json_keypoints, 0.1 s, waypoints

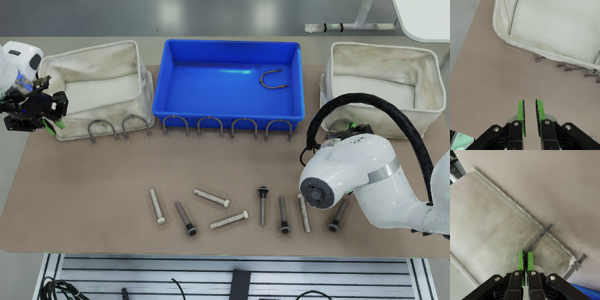R 509 -310 67, 72 -47 -51, -3 72 -70, 5. L 438 412 188, 20 1 -98, 48 -87 9, 17. Camera -1 0 853, 49 3 -87, 2 -100 -2
{"right": {"points": [423.2, -253.4, 128.6, 509.7, -318.7, 75.7, 509.1, -301.1, 58.6]}, "left": {"points": [413.5, 410.9, 305.9, 447.0, 395.5, 190.2, 429.1, 428.0, 186.7]}}

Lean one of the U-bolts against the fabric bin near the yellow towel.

{"right": {"points": [422.0, -254.8, 129.1, 509.0, -317.3, 74.1, 508.4, -302.8, 60.3]}, "left": {"points": [413.0, 410.3, 305.9, 446.8, 395.1, 190.3, 429.0, 427.8, 186.8]}}
